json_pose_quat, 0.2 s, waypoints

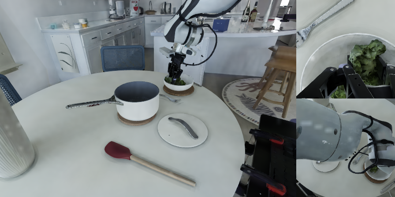R 658 -279 59, 15 18 -97, 78 -63 0, 41. Camera 281 493 445, 50 -70 -51, -82 -57 -2
{"arm": {"position": [0.658, -0.279, 0.059], "rotation": [0.050, -0.896, -0.428, -0.106], "gripper": 0.041}}

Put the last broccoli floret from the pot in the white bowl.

{"arm": {"position": [0.657, -0.278, 0.062], "rotation": [0.054, -0.896, -0.427, -0.107], "gripper": 0.005}}
